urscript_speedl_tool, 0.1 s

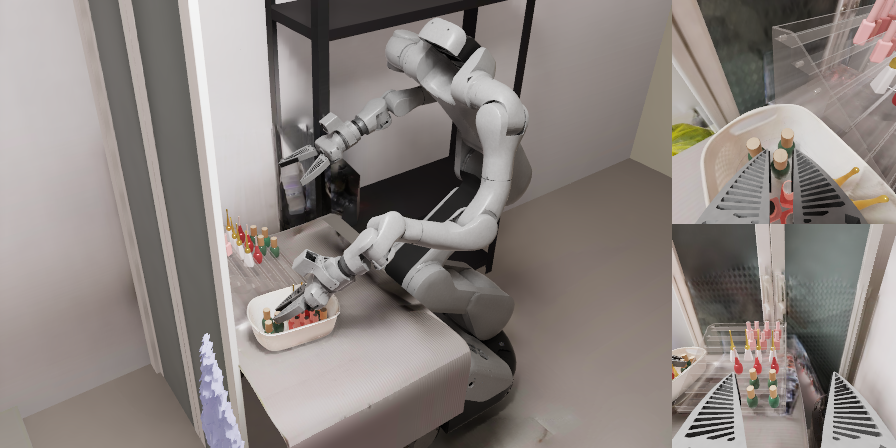R -131 1049 1809, -79 35 -51, -53 2 85, 119. L -146 1204 1346, -70 71 9, 12 -1 99, 28. Camera 1272, 0 56 83, 100 0 0

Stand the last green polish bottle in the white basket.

speedl(in_tool([0.000, 0.000, 0.000, 0.00, 0.00, 0.00]), a=5) # right
rq_move(2) # right
speedl(in_tool([0.118, 0.000, -0.168, 0.03, 0.25, 0.03]), a=5) # left
rq_move(182) # left
